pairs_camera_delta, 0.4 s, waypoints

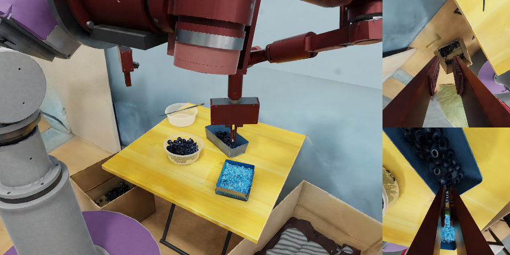R 154 36 1009, 6 79 62, 100 -2 -6, 4. L -273 -196 1183, -1 85 53, 31 51 -80, 18. Camera 654, 0 -85 -53

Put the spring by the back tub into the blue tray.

R: position x=+1 y=+65 z=-94 rotation rx=-6.2 ry=-5.1 rz=+0.1 grip=-4 | L: position x=+0 y=+0 z=+0 grip=+1
